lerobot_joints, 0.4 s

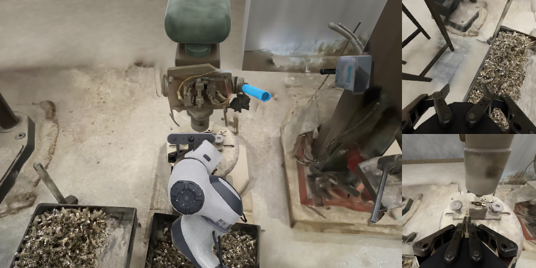R joints -45 -46 65 -117 4 133 48, 544 -205 516, 72 -32 -61, -40 -92 0, 7. L joints 6 -65 6 -163 1 125 7, 342 535 372, 45 -1 -89, 3 -100 2, 88. Camera 15 -9 1259, 60 -26 -76, -40 -92 0
{"right_j1.pos": -44.7, "right_j2.pos": -45.7, "right_j3.pos": 65.0, "right_j4.pos": -116.9, "right_j5.pos": 4.4, "right_j6.pos": 133.2, "right_j7.pos": 48.4, "right_grip.pos": 8, "left_j1.pos": 5.5, "left_j2.pos": -64.6, "left_j3.pos": 5.8, "left_j4.pos": -163.2, "left_j5.pos": 1.3, "left_j6.pos": 124.7, "left_j7.pos": 6.9, "left_grip.pos": 100}

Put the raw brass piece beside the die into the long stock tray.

{"right_j1.pos": -43.3, "right_j2.pos": -45.5, "right_j3.pos": 63.9, "right_j4.pos": -115.0, "right_j5.pos": 4.6, "right_j6.pos": 130.6, "right_j7.pos": 48.0, "right_grip.pos": 0, "left_j1.pos": 5.5, "left_j2.pos": -64.6, "left_j3.pos": 5.8, "left_j4.pos": -163.2, "left_j5.pos": 1.3, "left_j6.pos": 124.7, "left_j7.pos": 6.9, "left_grip.pos": 100}
